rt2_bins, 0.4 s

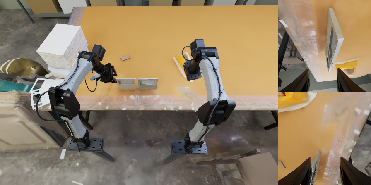R 352 -286 244, 24 1 -97, -95 -20 -24, 45. L 358 143 195, 10 -50 -86, 99 5 9, 45. Camera -166 -25 950, 49 2 -87, 3 -100 -1

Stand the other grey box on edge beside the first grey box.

0 128 128 128 128 128 128 137 120 144 129 128 124 128 139
